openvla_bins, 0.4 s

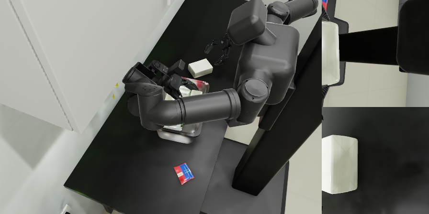R 287 -268 1584, -59 67 46, 41 73 -54, 107. L 158 -31 1174, 82 49 30, -25 77 -58, 84. Camera 1167, 1 -60 -80

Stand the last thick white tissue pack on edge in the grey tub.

127 134 137 128 128 128 255 131 135 130 130 122 133 148
